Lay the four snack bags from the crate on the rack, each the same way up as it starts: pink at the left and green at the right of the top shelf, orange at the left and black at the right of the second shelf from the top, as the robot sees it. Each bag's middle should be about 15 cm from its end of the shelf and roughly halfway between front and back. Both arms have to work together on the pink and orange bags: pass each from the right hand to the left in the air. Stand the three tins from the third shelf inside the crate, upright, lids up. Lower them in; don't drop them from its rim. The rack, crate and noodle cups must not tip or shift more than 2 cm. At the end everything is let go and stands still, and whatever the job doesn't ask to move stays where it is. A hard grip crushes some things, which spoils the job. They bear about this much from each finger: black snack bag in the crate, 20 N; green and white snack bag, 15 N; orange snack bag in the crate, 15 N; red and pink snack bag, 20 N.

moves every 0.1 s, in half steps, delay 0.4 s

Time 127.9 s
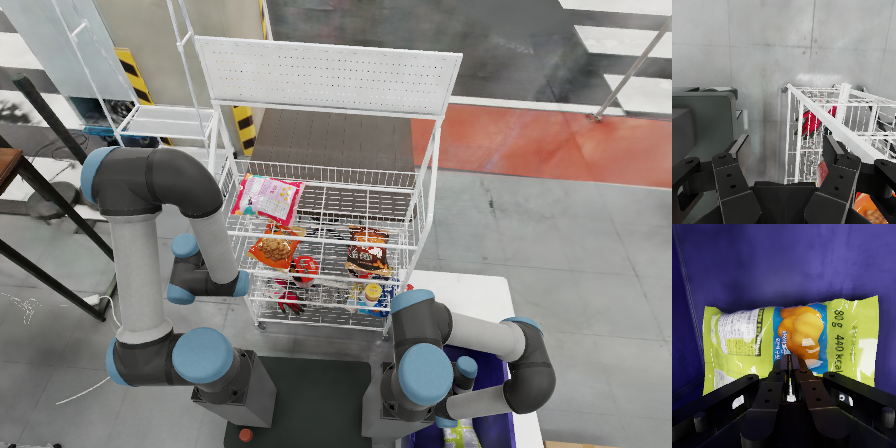C555 R634917300505591459513540591005 L397799392503599512503488599063

R514430557463492503531
R514440557451488501540
R512448554444484498540
R511460546452484495540
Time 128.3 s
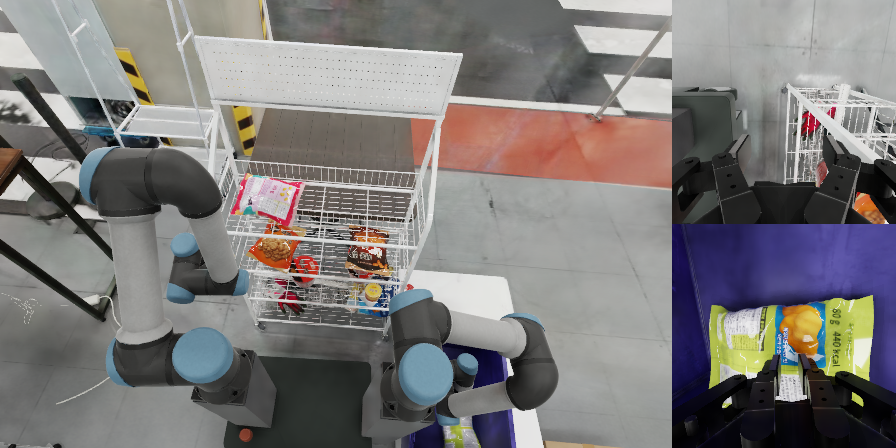C555 R634912302504590457513542590018 L396799393503599512502488599063

R511468538461484492540
R510478526475488494536
R510484518484492496529
R508490511492496497528
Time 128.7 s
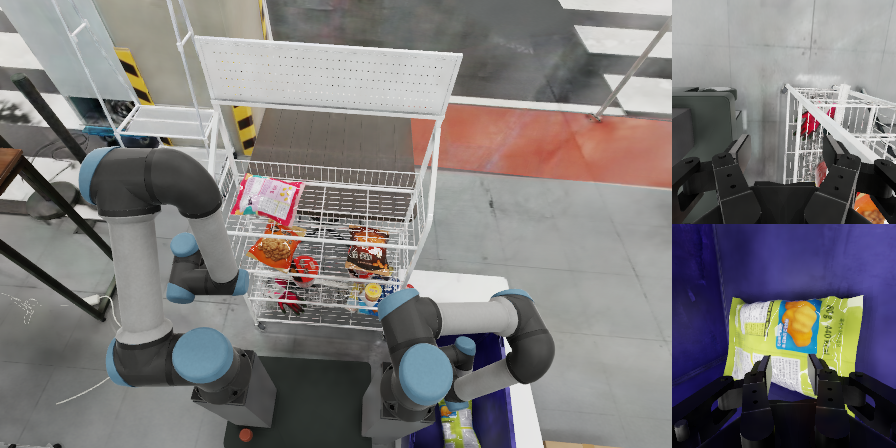C555 R635906308505581442508557581042 L396799393503599512502488599063

R507494507496498497519
R507496505498500498506
R508496503
R508496503
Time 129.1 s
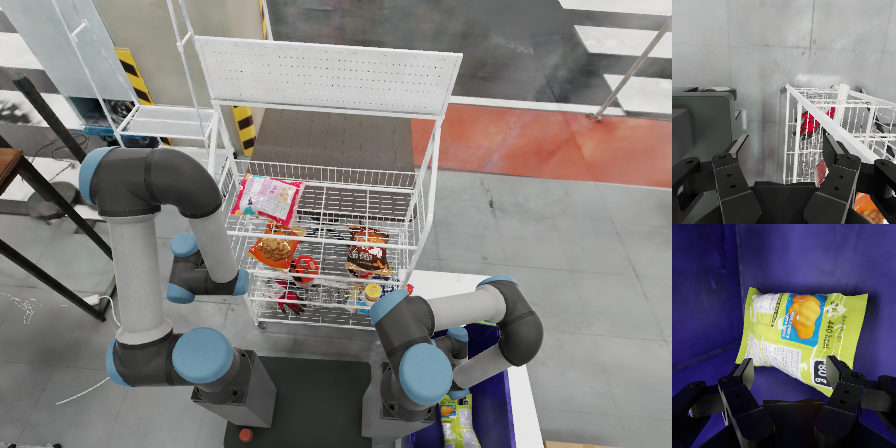C555 R635903311510573432505567574072 L396799393503599512502488599063

R506496501
R504498501
hold
hold
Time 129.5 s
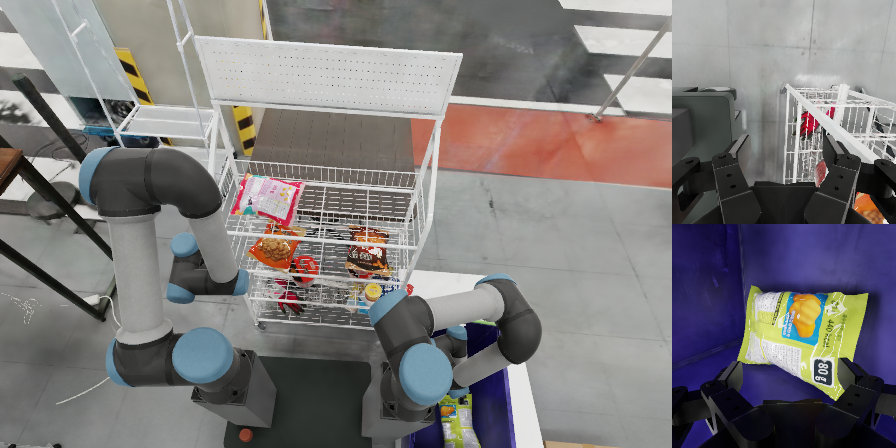C555 R635902312511572432505568573085 L396799393503599512502488599063

hold
hold
R506518503500498500500
R513534508502496500500
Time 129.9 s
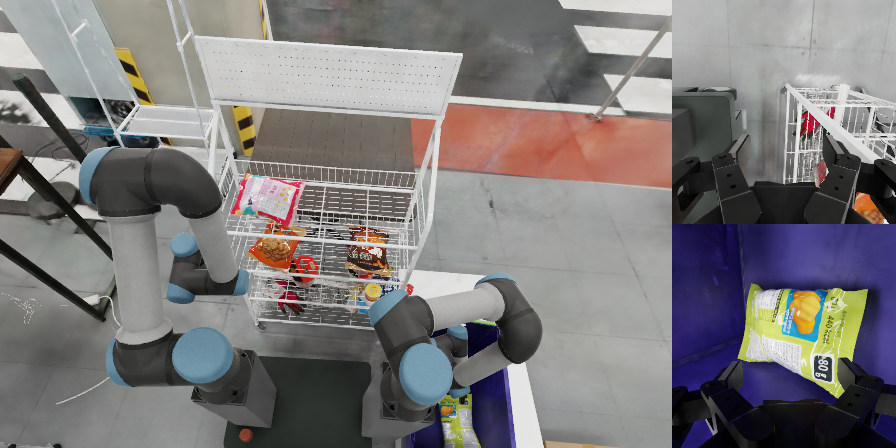C555 R636902312511572432506568573085 L396799393503599512502488599063

R522562515502492500500
R529586522502488500500
R530604518498486502500
R530614514494486501500
R520600503490488501500
R511584495488492498500
R501556482488498498500
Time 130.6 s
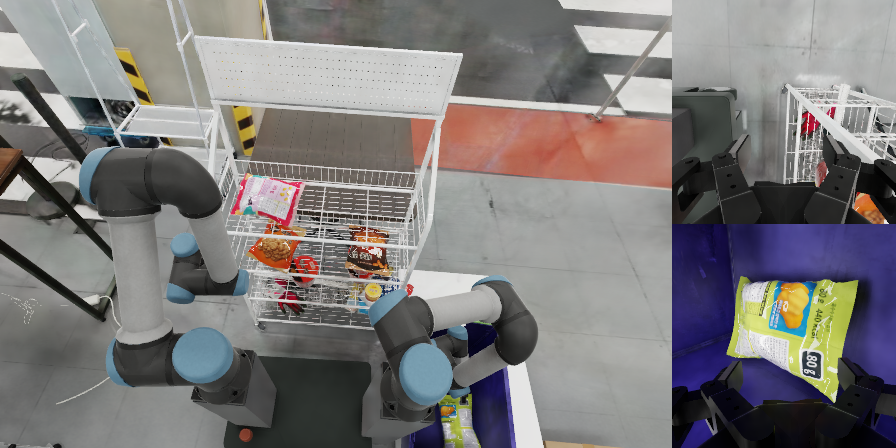C555 R639908314513572432504568573085 L396799393503599512502488599063

R494534471488502498500
R490520460488506500500
R487510452488508500500
R486506445488510500500
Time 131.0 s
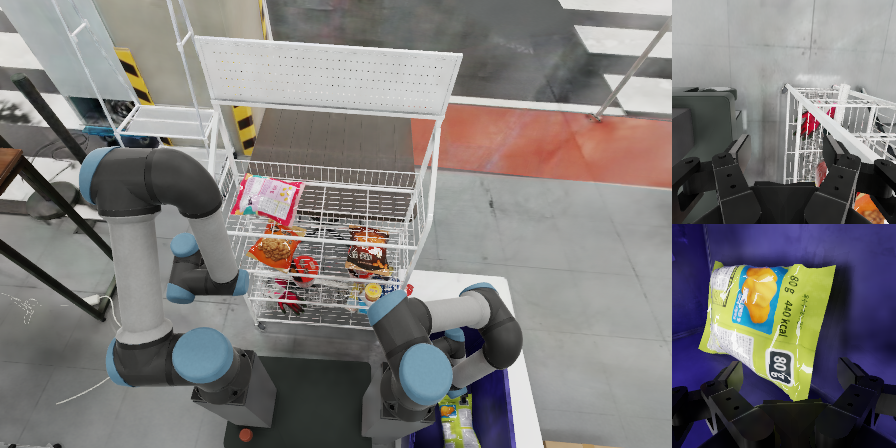C555 R643919315517570431501570572085 L396799393503599512502488599063

R484504443488510500500
R484502441488510500500
R482502441488510500500
R484502445490510499500
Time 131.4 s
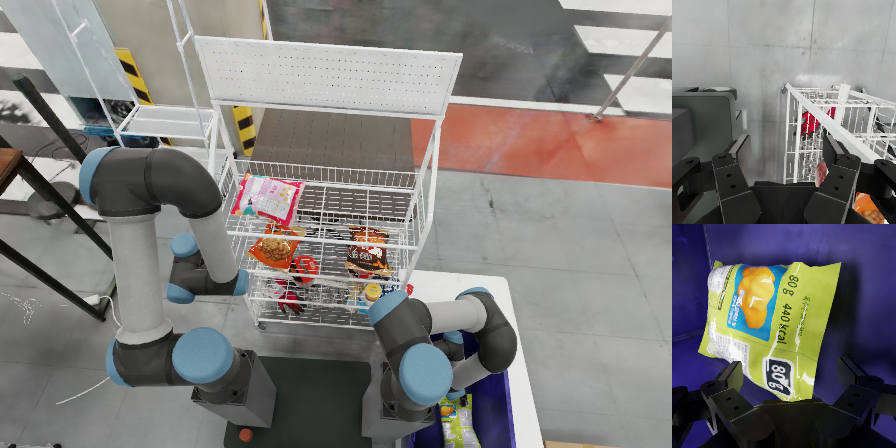C555 R643922311516567427503573568085 L396799393503599512502488599063

R483502447490510499500
R485502462494508499500
R488502474496506499500
R490502484
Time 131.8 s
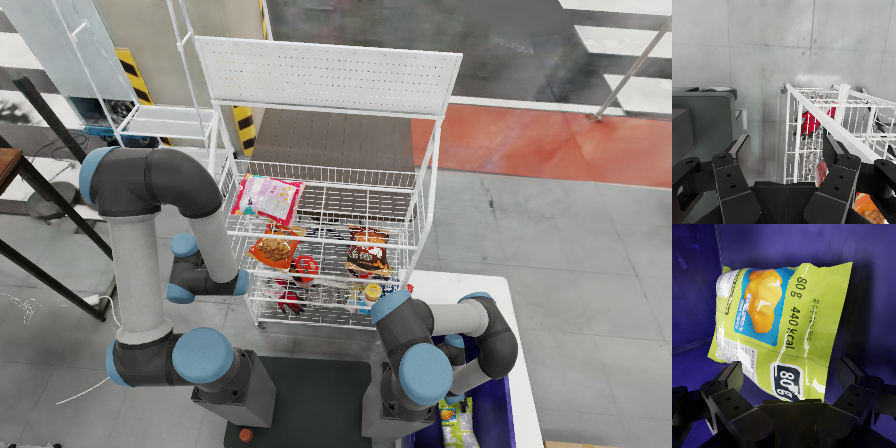C555 R643922305514563424506576564085 L396799393503599512502488599063

R491504491
R491504493
R491504495
R490504497
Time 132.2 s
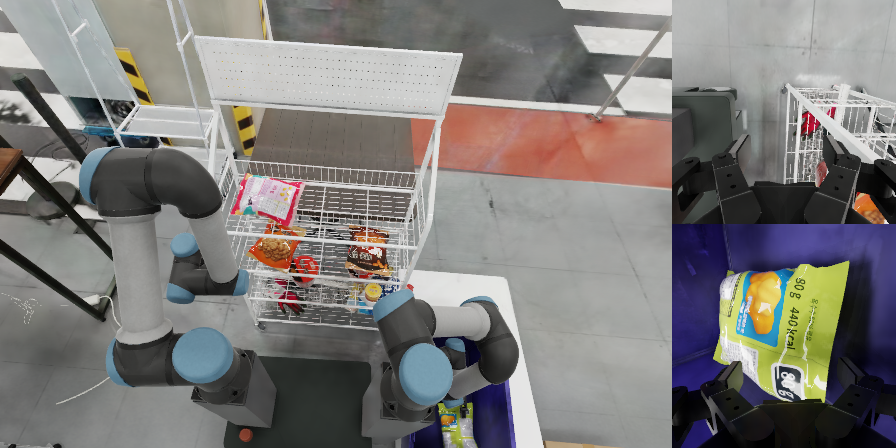C555 R642922300512561422509578562085 L396799393503599512502488599063

R494502497
R496502499
hold
hold
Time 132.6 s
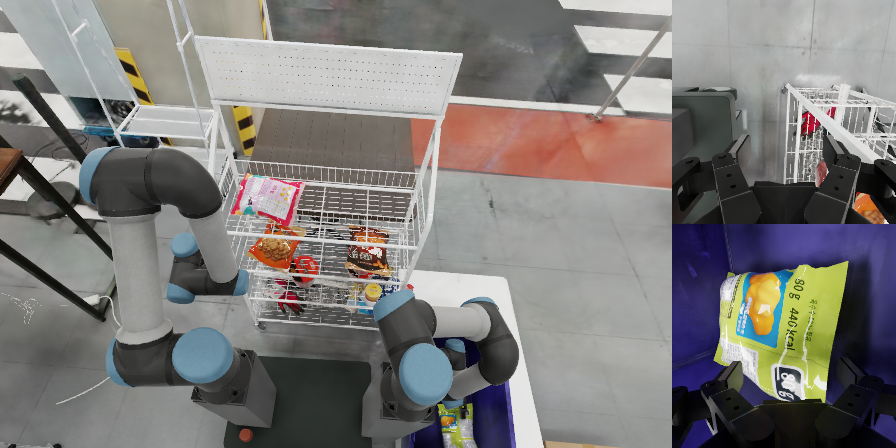C555 R641922299511561421509578562085 L396799393503599512502488599063

hold
hold
R503496496496504501500
R501494492494510501500
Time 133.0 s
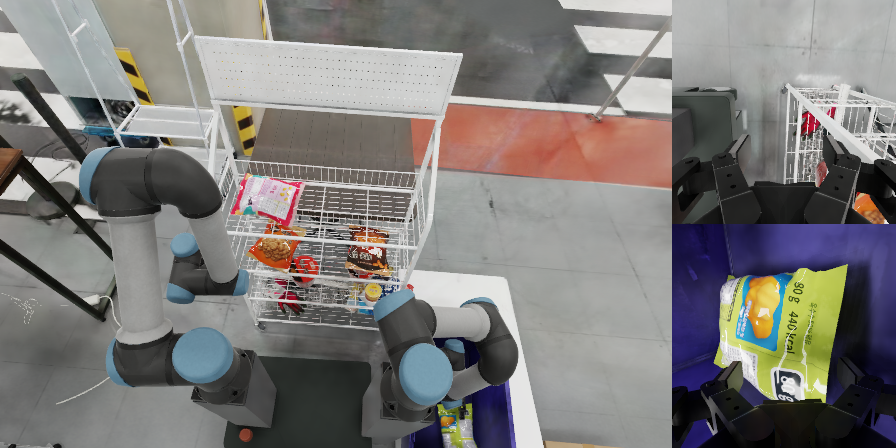C555 R640922299511561421509578562085 L396799393503599512502488599063

R502486486492516503500
R505476482490518503500
R507464481491516505500
R507454481495510507500
R507450483497504510500
R507450483501502510500
R506460489501500508500
